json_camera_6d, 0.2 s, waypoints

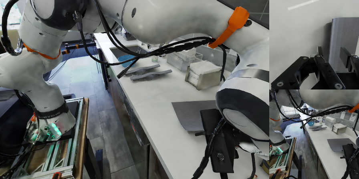R 266 152 462, 0 32 95, -6 -95 32, 38. Camera 475, -4 -84 -55
{"arm": {"position": [0.266, 0.152, 0.462], "rotation": [-0.998, 0.056, -0.023, -0.060, -0.947, 0.315], "gripper": 0.038}}

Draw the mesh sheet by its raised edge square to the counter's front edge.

{"arm": {"position": [0.266, 0.144, 0.466], "rotation": [-0.999, 0.043, 0.000, -0.042, -0.966, 0.256], "gripper": 0.039}}
